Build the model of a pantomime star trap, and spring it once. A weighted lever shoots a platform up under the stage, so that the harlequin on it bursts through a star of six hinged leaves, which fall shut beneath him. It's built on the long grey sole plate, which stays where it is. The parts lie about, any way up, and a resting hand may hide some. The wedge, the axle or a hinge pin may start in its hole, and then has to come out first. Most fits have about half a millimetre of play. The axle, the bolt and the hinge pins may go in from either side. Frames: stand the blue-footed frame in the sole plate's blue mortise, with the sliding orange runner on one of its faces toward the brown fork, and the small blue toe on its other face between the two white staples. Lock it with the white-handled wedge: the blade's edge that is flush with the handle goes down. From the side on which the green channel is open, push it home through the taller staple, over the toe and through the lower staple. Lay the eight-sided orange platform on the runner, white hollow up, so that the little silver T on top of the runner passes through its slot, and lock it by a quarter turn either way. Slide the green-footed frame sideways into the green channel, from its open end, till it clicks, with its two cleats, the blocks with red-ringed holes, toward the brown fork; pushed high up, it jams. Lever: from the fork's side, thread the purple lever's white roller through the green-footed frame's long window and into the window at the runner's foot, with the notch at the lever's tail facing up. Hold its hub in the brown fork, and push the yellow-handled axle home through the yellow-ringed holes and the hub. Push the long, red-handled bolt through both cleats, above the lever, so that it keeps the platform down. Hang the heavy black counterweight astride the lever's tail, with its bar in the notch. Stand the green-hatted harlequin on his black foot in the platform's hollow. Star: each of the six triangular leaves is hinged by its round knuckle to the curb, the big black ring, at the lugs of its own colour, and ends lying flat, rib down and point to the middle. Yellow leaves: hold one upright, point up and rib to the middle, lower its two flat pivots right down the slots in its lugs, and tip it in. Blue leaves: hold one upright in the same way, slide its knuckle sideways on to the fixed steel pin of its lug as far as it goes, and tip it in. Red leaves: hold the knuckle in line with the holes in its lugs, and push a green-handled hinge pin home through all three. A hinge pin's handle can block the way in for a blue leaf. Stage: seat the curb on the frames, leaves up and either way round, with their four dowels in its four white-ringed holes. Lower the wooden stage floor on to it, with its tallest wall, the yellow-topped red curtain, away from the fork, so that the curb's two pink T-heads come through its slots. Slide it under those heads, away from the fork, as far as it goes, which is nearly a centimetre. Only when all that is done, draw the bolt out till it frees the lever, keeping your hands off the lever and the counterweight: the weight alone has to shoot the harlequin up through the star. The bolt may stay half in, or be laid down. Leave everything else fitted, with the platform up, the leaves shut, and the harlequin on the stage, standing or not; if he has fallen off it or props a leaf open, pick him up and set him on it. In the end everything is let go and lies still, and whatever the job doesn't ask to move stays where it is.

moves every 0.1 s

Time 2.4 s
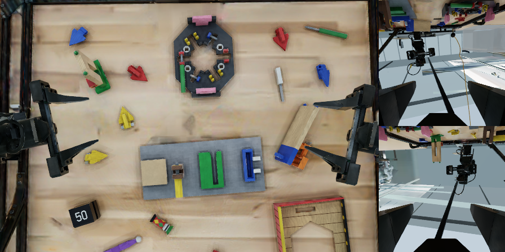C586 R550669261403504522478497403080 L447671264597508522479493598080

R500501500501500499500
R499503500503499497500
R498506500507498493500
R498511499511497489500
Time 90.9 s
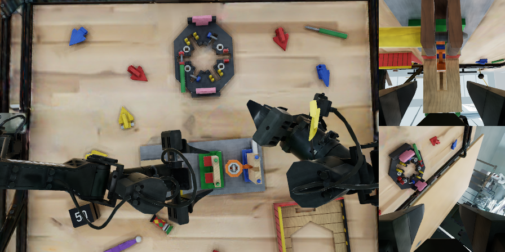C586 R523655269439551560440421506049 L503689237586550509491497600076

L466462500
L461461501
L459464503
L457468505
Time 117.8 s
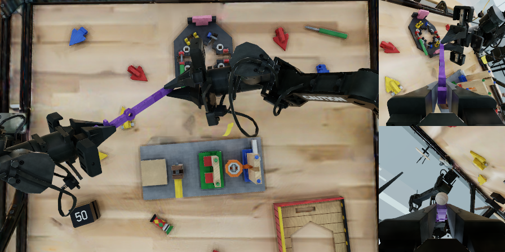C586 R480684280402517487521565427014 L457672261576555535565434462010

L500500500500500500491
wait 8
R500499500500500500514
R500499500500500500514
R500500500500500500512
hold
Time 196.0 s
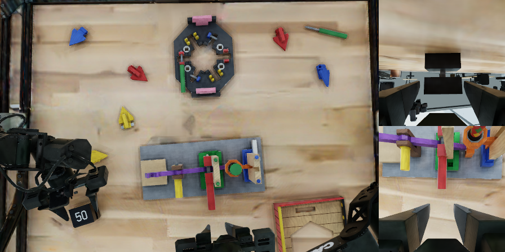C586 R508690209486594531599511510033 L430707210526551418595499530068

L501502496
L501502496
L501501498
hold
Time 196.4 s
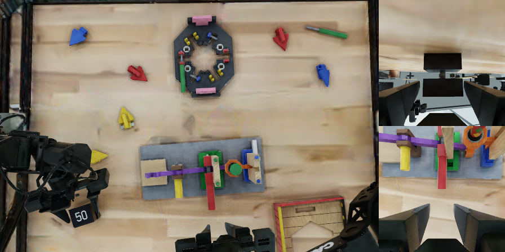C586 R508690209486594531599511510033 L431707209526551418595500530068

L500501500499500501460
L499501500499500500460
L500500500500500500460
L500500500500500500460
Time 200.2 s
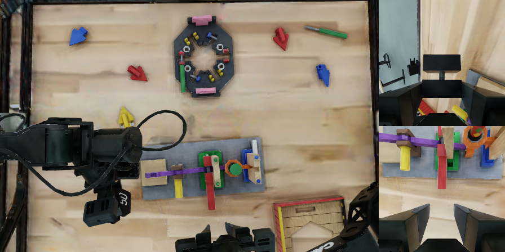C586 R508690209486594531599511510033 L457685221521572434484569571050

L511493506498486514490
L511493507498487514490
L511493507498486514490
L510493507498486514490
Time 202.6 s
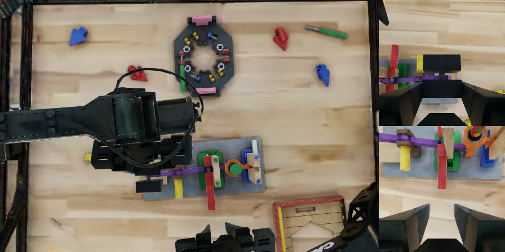C586 R508690209486594531599511510033 L473683237504586449400502495050

L501503500
L501503500499499501490
L501503500
L501503500500499501490
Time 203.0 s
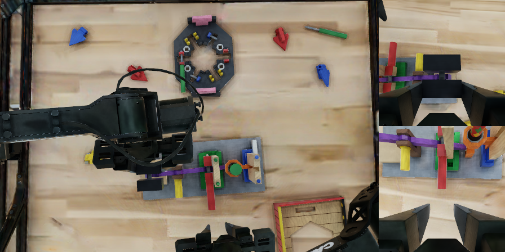C586 R508690209486594531599511510033 L473685237503586449400500494050

hold
L501498499
L501497499
L501497499
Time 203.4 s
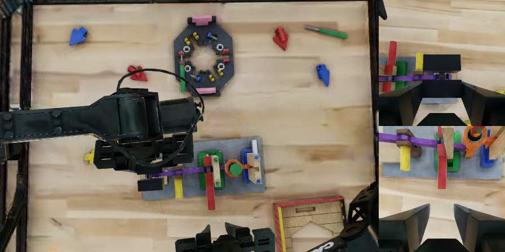C586 R508690209486594531599511510033 L473685237503586449400500493050

hold
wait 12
L499502500500499500490
L498505500
L498504500
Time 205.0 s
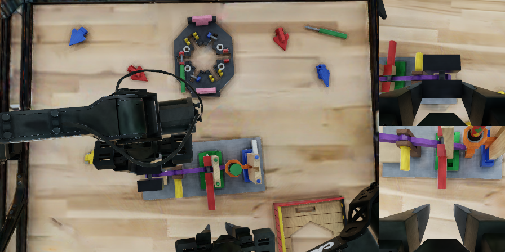C586 R508690209486594531599511510033 L473686237504586449400500493050

L500503500
L500503500
L500505500
L500504500
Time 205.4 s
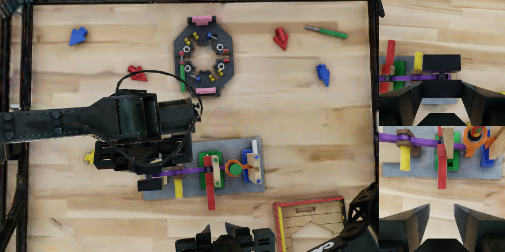C586 R508690209486594531599511510033 L473687237504586449400500493050

L500504500
L500504500
L501505500
L501504500
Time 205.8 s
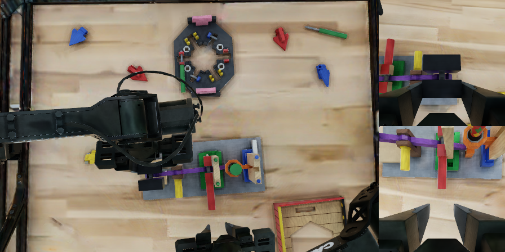C586 R508690209486594531599511510033 L473689237504586449400500493050

L500504500
L500505500
L499506500
L499504500
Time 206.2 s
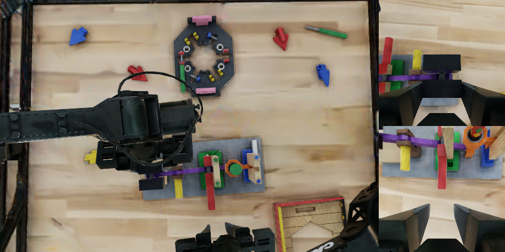C586 R508690209486594531599511510033 L473690237504586449400500493050

L500504500
L500505500
L500505500
L500503500
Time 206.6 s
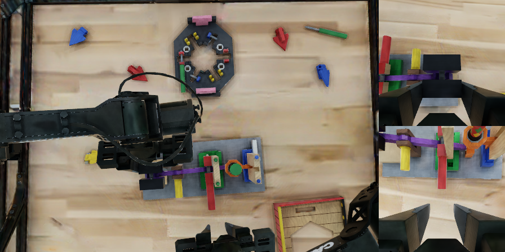C586 R508690209486594531599511510033 L473692237504586449400500493050

L500504500
L500505500
L500506500
L500504500
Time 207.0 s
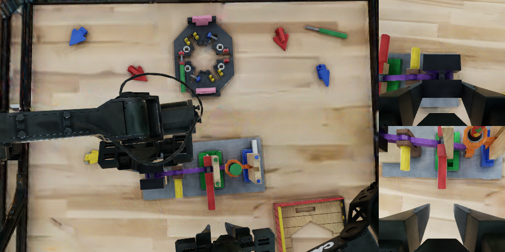C586 R508690209486594531599511510033 L473693237504586449400500493050

L499504500
L499505500
L498505500
L499503500
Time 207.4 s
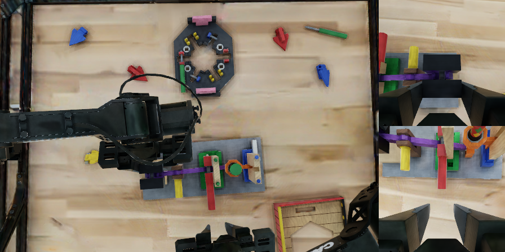C586 R508690209486594531599511510033 L473695237504586449400500493050

L499503500
L499504500
L498505500
L499503500
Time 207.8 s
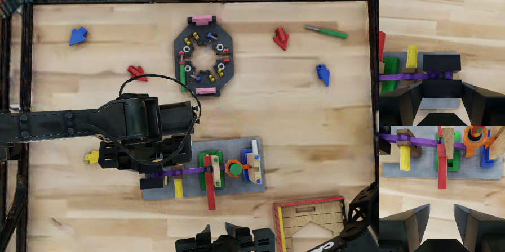C586 R508690209486594531599511510033 L472697237504586449400501492050

L499504500
L499504500
L498505500
L497506500
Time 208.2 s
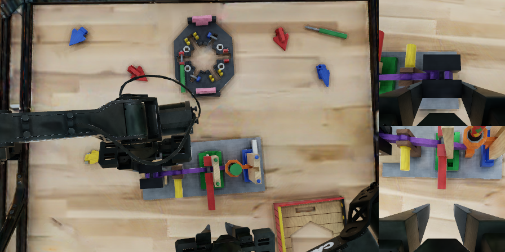C586 R508690209486594531599511510033 L472698237505586449400501492050

L498505500
L498505500
L498504500
L497504500
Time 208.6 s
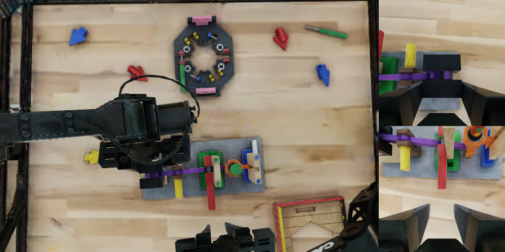C586 R508690209486594531599511510033 L472698237506586449400502492050

L498503500
L498503500
L498503500
L498503500
L498503500
L500500500
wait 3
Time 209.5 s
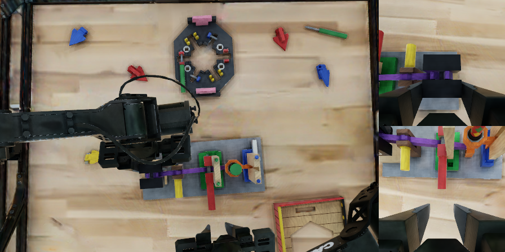C586 R508690209486594531599511510033 L472698237505586449400501492050

hold
L500501501500500499514
hold
L500501500500500500506
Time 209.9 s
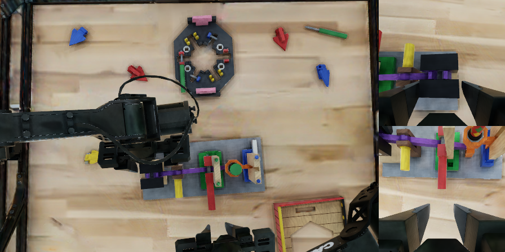C586 R508690209486594531599511510033 L472699237505586449400501492061

hold
hold
hold
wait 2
L499492503
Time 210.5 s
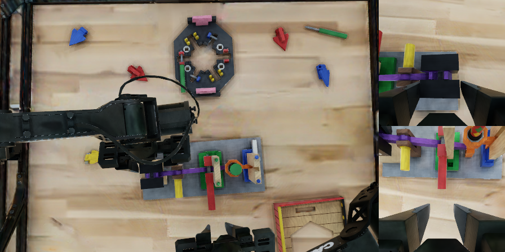C586 R508690209486594531599511510033 L472698237505586449400501492057

L499484506
L499474511
L498468513
L499466512500500499472
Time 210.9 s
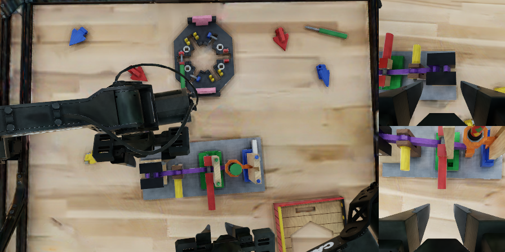C586 R508690209486594531599511510033 L472688241505586448400501492052

L499469511500500500472
L499482507501500500482
L500493503
L500501500
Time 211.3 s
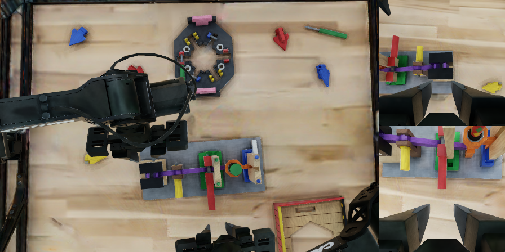C586 R508690209486594531599511510033 L471681243505586449400502493029

hold
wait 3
L504503506502500500500
L514512525508500499500
L526523549516500498500
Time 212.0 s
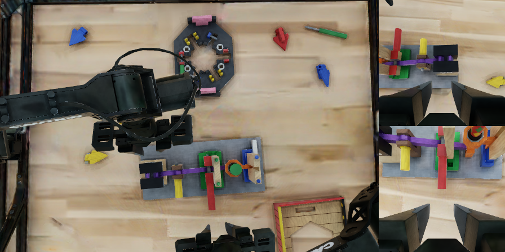C586 R508690209486594531599511510033 L475685249506589455400503492029

L533532571522500498500
L532537584525500500500
L527537590526500501500
L519534585524500503500
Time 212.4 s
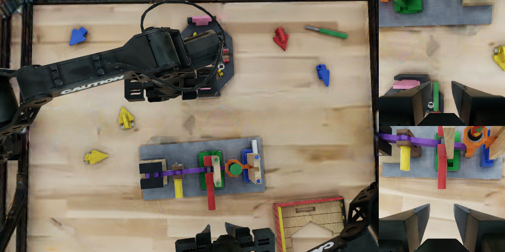C586 R508690209486594531599511510033 L486700282505599486400504494029

L511527569520500504500
L505517544513501503500
L502507518505501501500
L501501503
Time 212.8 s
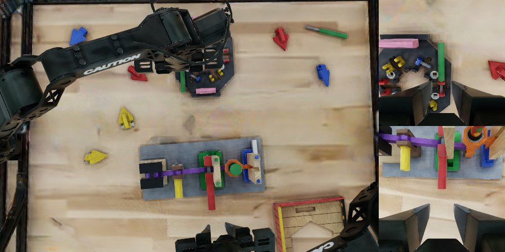C586 R508690209486594531599511510033 L488706297502600501400502496029

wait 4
L501502500
L501504500
L501505500
L500505500
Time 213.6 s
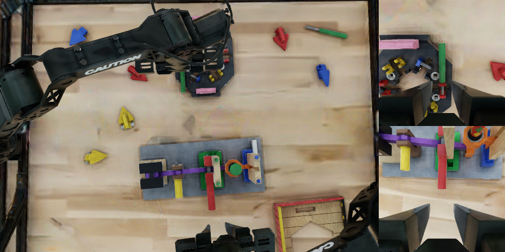C586 R508690209486594531599511510033 L488708297502600501400502496029

L500505500501500500500
L500505500
L500505500
L500504500
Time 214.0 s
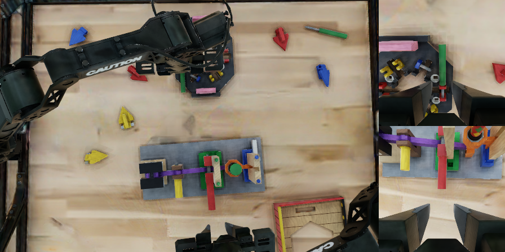C586 R508690209486594531599511510033 L489709297502600501400502496029

L499505500
L500505501
L500506500
L500505500
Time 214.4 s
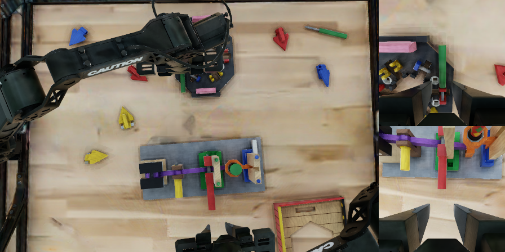C586 R508690209486594531599511510033 L489711297503600501400503496029

L499504501
L499505501
L500506501
L500505500
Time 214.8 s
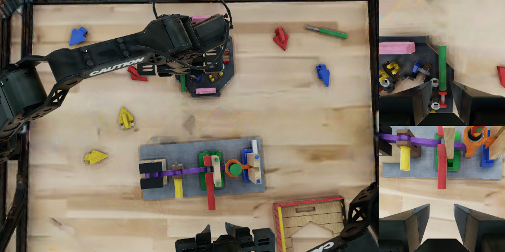C586 R508690209486594531599511510033 L489713297503600501400503496029

L500502500
hold
L499501501500500501471
L499501501500500501471
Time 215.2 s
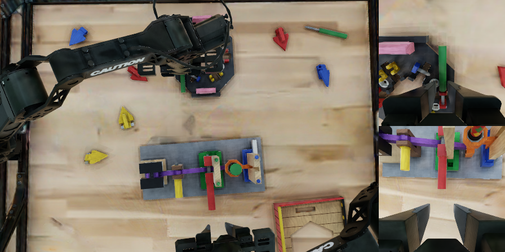C586 R508690209486594531599511510033 L489713297502600501400502496013

L500500500500500500484
L500500500500500500492
L500500500500500500492
L500500500500500500492
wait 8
L500500499
L501499498
L500500496
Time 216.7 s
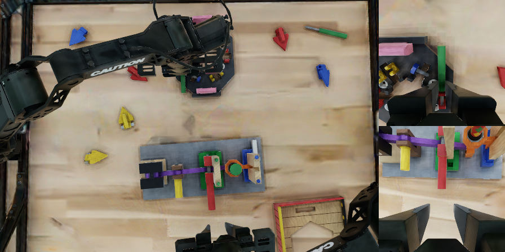C586 R508690209486594531599511510033 L489713297502600501400502496009

L501499495
L500500494
L500500497
L500500496
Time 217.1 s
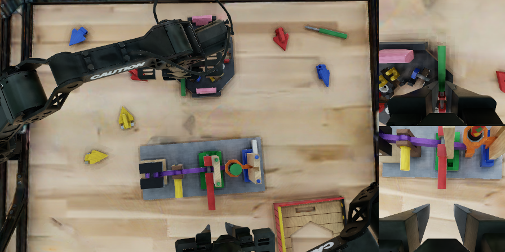C586 R508690209486594531599511510033 L489713295502600502400502496009

L500500496
L501500494
L501499496
L500499496
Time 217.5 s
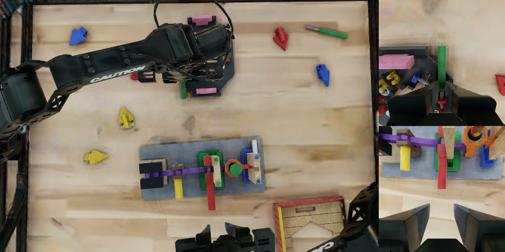C586 R508690209486594531599511510033 L489713293502600502400502496010

L500500495
L501500495
L501500497
L501499497
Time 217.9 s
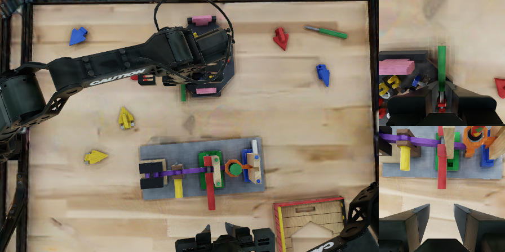C586 R508690209486594531599511510033 L489713292502600502400502496010

L500500495
L500500494
L500500496
L501499496
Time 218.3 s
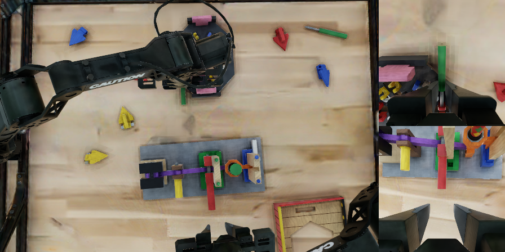C586 R508690209486594531599511510033 L489713290502600502400502496010

L501499496
L500500495
L500500496
L501499496
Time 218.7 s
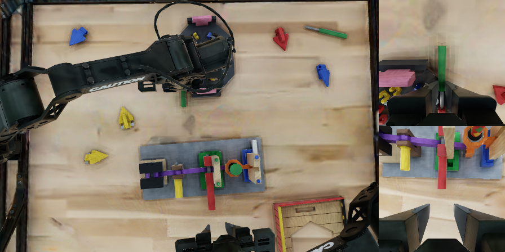C586 R508690209486594531599511510033 L489713288501600502400501496010

L500500496
L500499495
L500500496
L501500497
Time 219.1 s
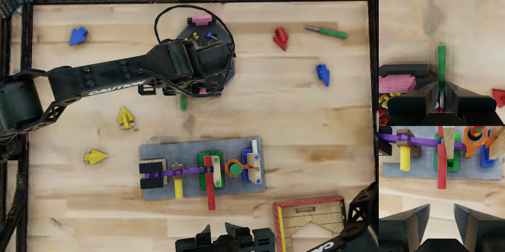C586 R508690209486594531599511510033 L489713286501600502400501496010

L501499496
L500499496
L500499497
hold
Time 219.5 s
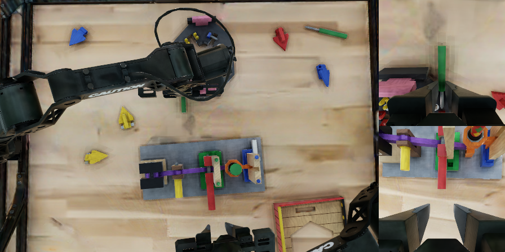C586 R508690209486594531599511510033 L489713285501600502400501497010

hold
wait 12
L501492500
L500485500
L495477504
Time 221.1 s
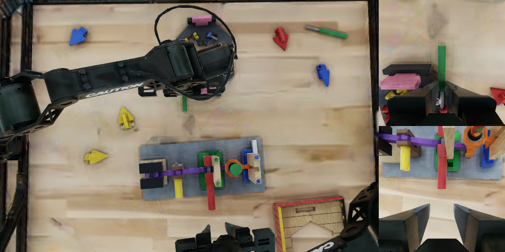C586 R508690209486594531599511510033 L489709285502600502400502496010

L490473507499501500491
L483487511
L481502512498502500491
L481510510
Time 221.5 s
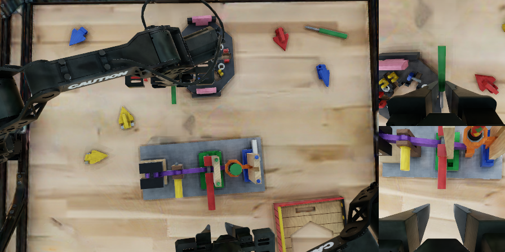C586 R508690209486594531599511510033 L483705290501600500400501497010

L485508509499502500491
L491505505
L496506503
L498508501
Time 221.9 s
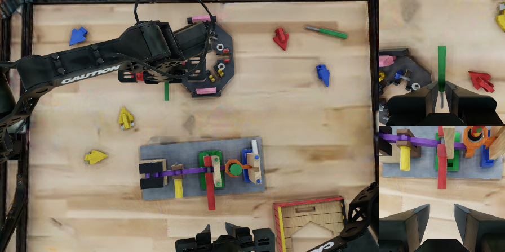C586 R508690209486594531599511510033 L479708292502600500400502499010

L499509501
L499508501
L499507500
L499506500
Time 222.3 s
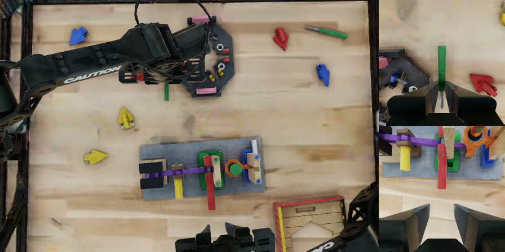C586 R508690209486594531599511510033 L479711292502600500400502499010

L499506500
L499505500
L499505500
L500503500
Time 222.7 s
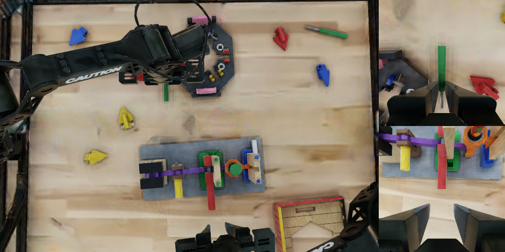C586 R508690209486594531599511510033 L479712292502600500400502499010

hold
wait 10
L500502500
L500504499
L500505500499500499491
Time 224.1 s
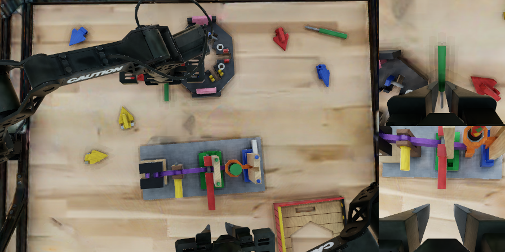C586 R508690209486594531599511510033 L479714292502600500400502499010

L499505500
L500505499
L500505499
L500505499
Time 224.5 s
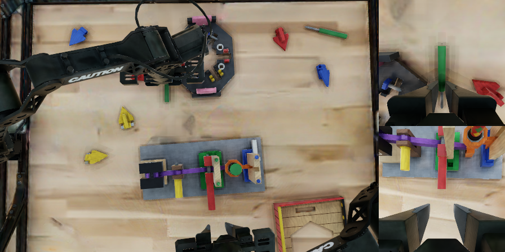C586 R508690209486594531599511510033 L479715292503600498400503499010

L500506500
L500505500
L500503500
hold
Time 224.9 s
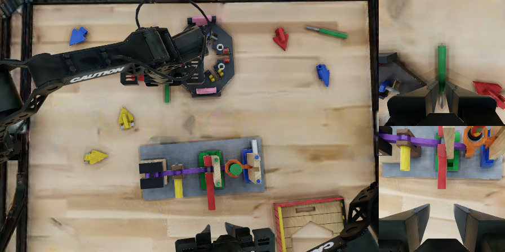C586 R508690209486594531599511510033 L479717292503600498400503499010

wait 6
L500500500500500500514
L500499499
L500499500500500500515
L499499500500500500505
